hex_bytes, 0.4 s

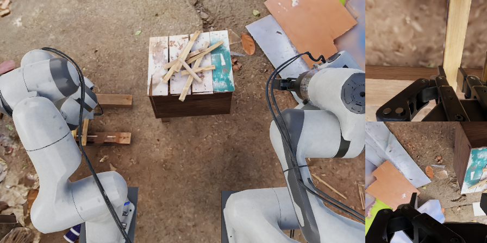R 313 763 369, 3 88 48, -100 0 5, 88. L -463 1324 519, 0 100 10, -100 0 0, 21. Camera 1402, 0 95 32, 100 1 0

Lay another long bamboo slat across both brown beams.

800800800800800800013800800800800800800F4E
